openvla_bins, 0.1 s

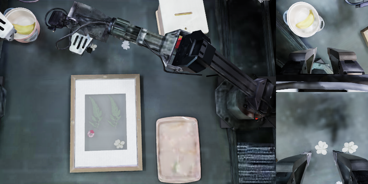R -171 -174 807, -6 14 99, 35 -92 15, 42. L -387 -169 659, -4 14 99, 82 56 -5, 24. Camera 810, 4 -14 -99

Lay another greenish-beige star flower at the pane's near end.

128 128 130 128 128 128 176 128 128 128 128 128 128 98
